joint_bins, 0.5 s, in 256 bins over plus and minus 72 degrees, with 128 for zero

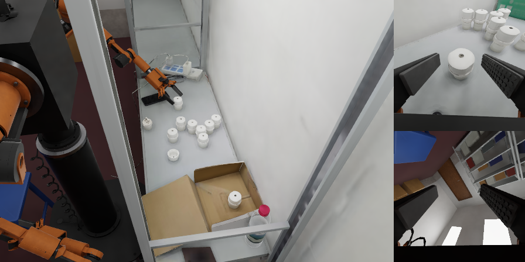R joints 73 -95 -68 -73 6 142 34, -199 -212 80, -90 44 -5, -40 -76 51, 73. L joints -69 -36 124 -107 -21 2 -10, 451 385 57, 63 -53 -57, -64 -77 0, 71. Camera 331 -744 1008, 13 68 -72, 98 -18 1

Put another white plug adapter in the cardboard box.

128 128 128 128 128 128 128 255 128 128 128 128 128 128 128 106
